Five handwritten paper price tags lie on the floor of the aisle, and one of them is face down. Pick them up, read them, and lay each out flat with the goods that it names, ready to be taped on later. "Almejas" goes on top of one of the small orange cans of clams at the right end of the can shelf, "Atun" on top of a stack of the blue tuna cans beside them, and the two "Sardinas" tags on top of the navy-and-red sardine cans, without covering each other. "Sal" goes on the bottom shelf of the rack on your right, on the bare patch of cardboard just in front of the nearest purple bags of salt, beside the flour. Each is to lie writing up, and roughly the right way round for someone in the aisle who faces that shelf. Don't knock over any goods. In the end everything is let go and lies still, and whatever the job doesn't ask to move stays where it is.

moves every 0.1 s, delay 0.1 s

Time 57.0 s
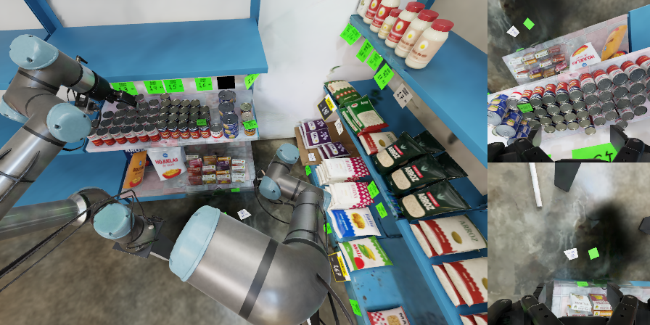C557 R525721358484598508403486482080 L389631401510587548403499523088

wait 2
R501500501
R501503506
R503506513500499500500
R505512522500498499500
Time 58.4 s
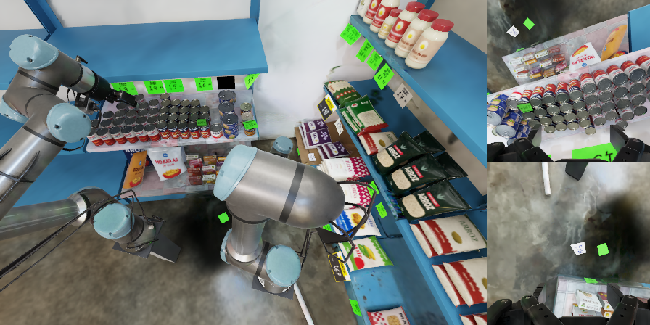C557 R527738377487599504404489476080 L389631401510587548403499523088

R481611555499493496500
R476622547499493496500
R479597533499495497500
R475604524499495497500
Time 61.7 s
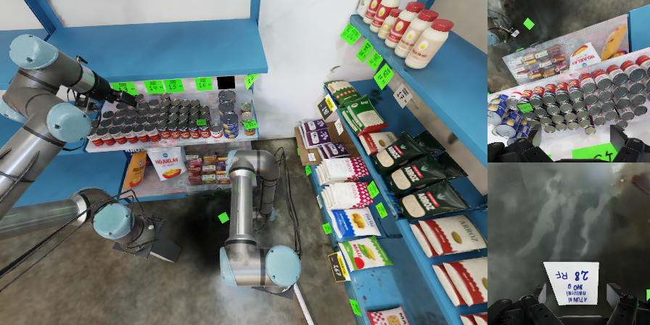C557 R499860374500600500410500456080 L389631401510587548403499523088

R501514501
R501507500
R501503500
hold
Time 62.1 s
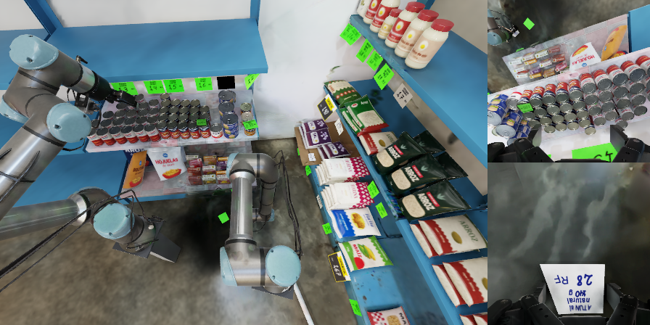C557 R499865374500600500410500457080 L389631401510587548403499523088

R500498500
R500497500
R500497499
R500497500
R500498500
R500498500
R500498500
R500498500
R500498500
R500498500
R500498499
R500498499
R500498499
R500498499
R500498499
R500497499
R500497499
R501497499
R501497499
R500497499
R500497499
R500497499
R500497499
R500497499
R500497499
R500497499
R500497499
R500497499
R500497499
R500498499
R499498499
R499498499
R499498499
R499498499
R500498499
R500498499
R500498499
R500498499
R500498499
R499497499
R499497499
R499497499
R499497499
R499497499
R499497499
R499497499
R499497499
R499497499
R499497499
R499497499
R499497499
R499497499
R499497498
R499497498
R499497498
R499497498
R499497499
R499497499
R499497499
R499497500
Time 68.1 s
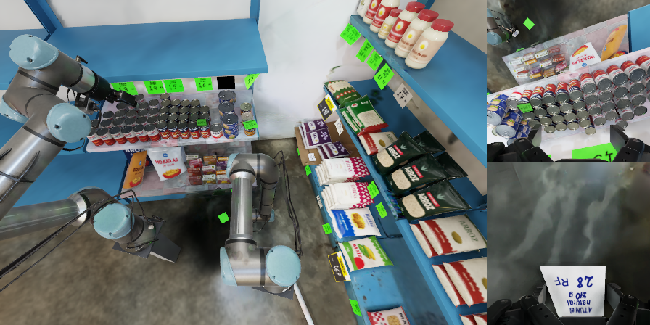C557 R499865374500600500410500457081 L389631401510587548403499523088

R500497502
R500498502
R500499502
hold
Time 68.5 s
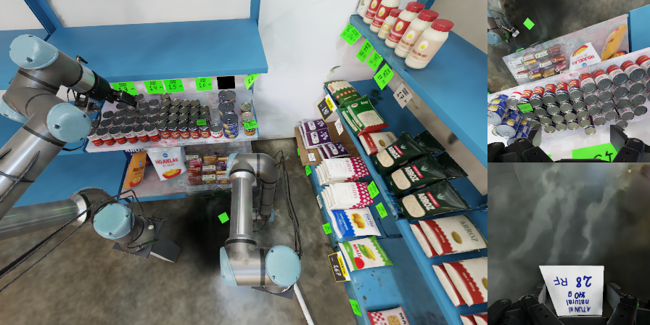C557 R499865374500600500410500457081 L389631401510587548403499523088

hold
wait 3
R501501501
hold
hold
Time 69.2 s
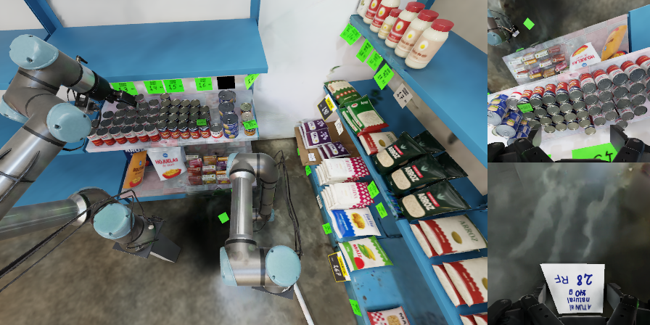C557 R499864374500600500410500457081 L389631401510587548403499523088

hold
R501501499
R500501498
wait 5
R500500500500500500490
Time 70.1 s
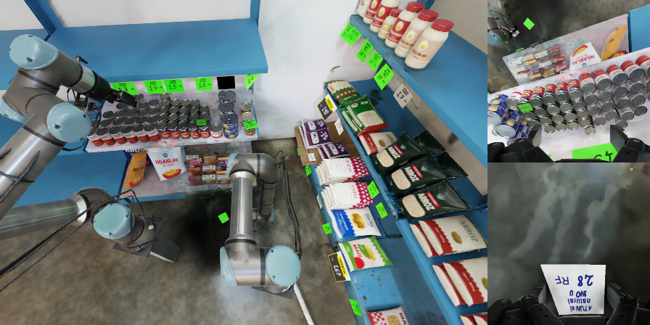C557 R499865374500600500410500457081 L389631401510587548403499523088

R500500500500500500490
R500500500500500500490
hold
R500498500
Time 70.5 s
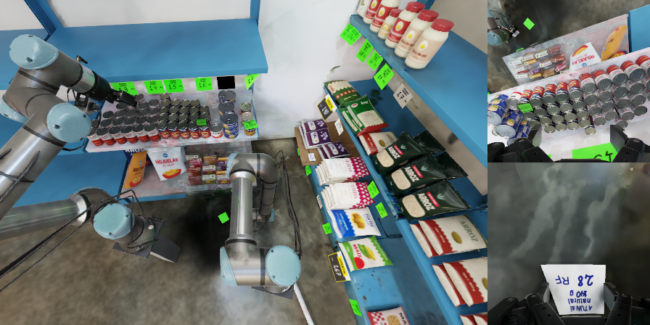C557 R499865374500600500410500457072 L389631401510587548403499523088

R500500500
R500500500
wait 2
R499477505501498498493
R498454510503497496493
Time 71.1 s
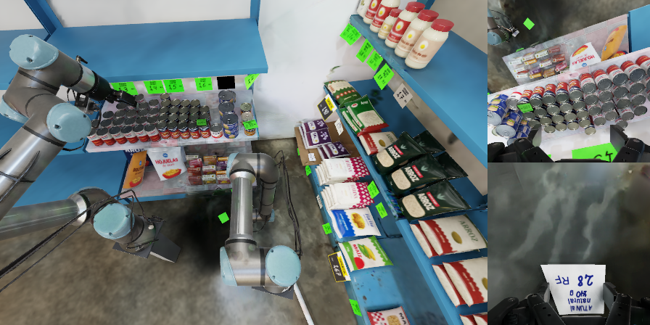C557 R499864374500600500410500457071 L389631401510587548403499523088

R497431516504496495493
R496415520505496495490
R497431516504497496490
R496427516504498497490
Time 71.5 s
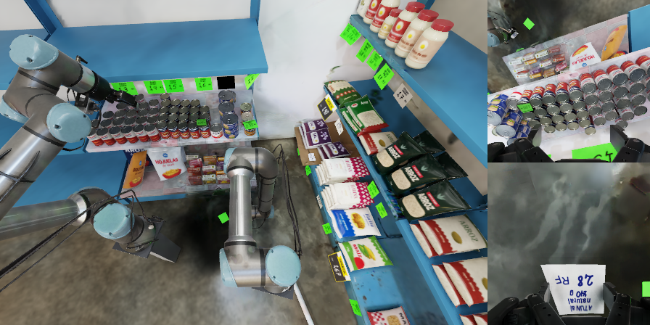C557 R499851376503600502411504454071 L389631401510587548403499523088

R495425515504499497490
R493417517504501498490
R492410518504502498490
R493429514503502499490
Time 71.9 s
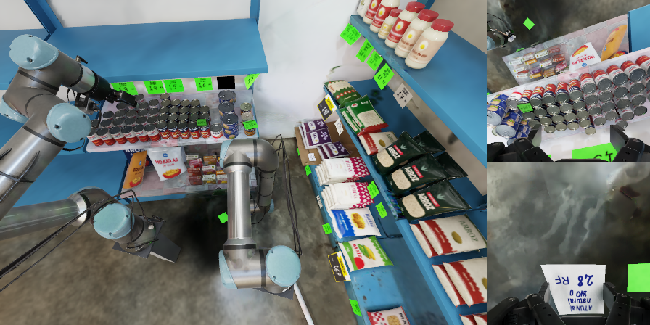C557 R497833380506600506412508454071 L389631401510587548403499523088

R493427515504503500490
R492424515504504501490
R490417518505506502490
R489410520505507503490
